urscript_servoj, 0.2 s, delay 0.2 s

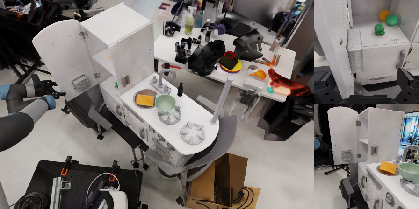R joints -149 -41 80 -156 -145 57, 703 341 333, 65 -57 -50, -66 -75 0, 85. Camera 47 -404 1304, 56 14 -81, 24 -97 -1
servoj([-2.6008, -0.7219, 1.4001, -2.7284, -2.5373, 0.9994])
rq_move(1)

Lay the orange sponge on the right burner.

servoj([-2.6174, -0.7687, 1.4903, -2.7916, -2.5360, 0.9854])
